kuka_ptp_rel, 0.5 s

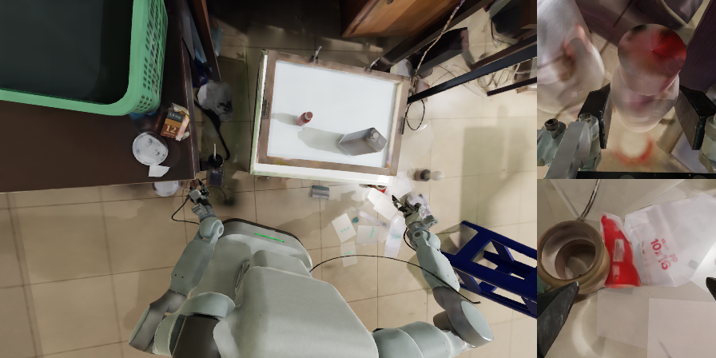R joints -17 18 -69 52 101 -4 -15, 451 -695 156, 57 -9 -82, -17 -99 0, 100. L joints 110 -69 -27 -103 -51 -8 -44, 177 448 96, 46 55 -69, 76 -65 -1, 44. Camera 344 249 1089, -3 -17 -99, 32 -94 15

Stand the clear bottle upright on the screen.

R: GRIP(101.4)
L: PTP_REL {A1 2.75, A2 4.78, A3 3.38, A4 -16.23, A5 4.95, A6 12.26, A7 -3.34}
L: GRIP(0.0)
